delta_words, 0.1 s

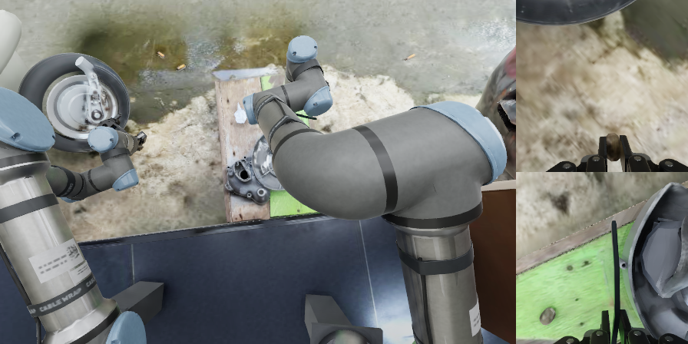R 96 930 344, 2 99 -16, -30 -15 -94, 12. L -519 1029 238, -14 98 15, 71 0 70, 15. Camera 1192, -4 99 13, 100 4 0

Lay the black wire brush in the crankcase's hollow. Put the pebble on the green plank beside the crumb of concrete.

R left 2 up 8 near 5 tipaway 0 close 12 L right 24 up 26 away 2 tipaway 0 close 15
